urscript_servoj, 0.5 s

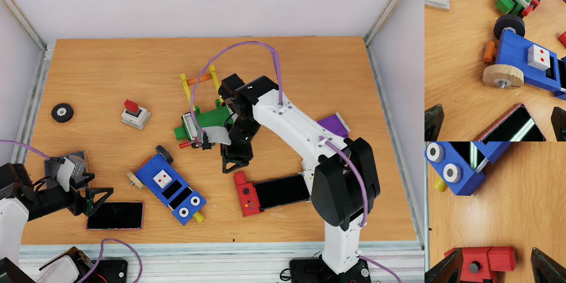R joints 32 117 99 -77 -27 -59, 270 -44 112, -32 33 -89, 94 5 -33, 55. L joints 32 68 31 -48 55 55, 214 280 102, 48 -67 -57, -55 -73 41, 88. Camera 0 -3 863, 40 -1 -92, -1 -100 1
servoj([0.5519, 2.0501, 1.7206, -1.3445, -0.4688, -1.0212]) # right
rq_move(102) # right
servoj([0.5540, 1.1865, 0.5388, -0.8424, 0.9606, 0.9571]) # left
rq_move(11) # left

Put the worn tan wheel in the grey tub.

servoj([0.6463, 2.2140, 1.9297, -1.3184, -0.6524, -1.2921]) # right
rq_move(101) # right
servoj([0.5540, 1.1866, 0.5388, -0.8424, 0.9606, 0.9550]) # left
rq_move(13) # left
